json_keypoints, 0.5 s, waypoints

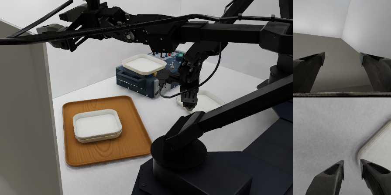R 208 -34 72, 20 -31 -93, 51 -78 37, 21. L 302 382 414, 96 27 -8, -28 94 -19, 68. Camera -327 742 604, 61 -64 -48, -72 -69 0
{"right": {"points": [183.1, 2.6, 183.2, 197.2, -18.1, 64.1, 218.2, -50.2, 79.2]}, "left": {"points": [186.5, 350.0, 423.0, 289.4, 423.7, 405.4, 314.0, 340.8, 421.9]}}

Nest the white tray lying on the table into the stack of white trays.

{"right": {"points": [178.7, -20.2, 181.2, 190.6, -43.4, 62.3, 208.5, -77.7, 78.1]}, "left": {"points": [186.4, 350.2, 422.9, 289.3, 423.9, 405.4, 313.8, 341.0, 421.9]}}
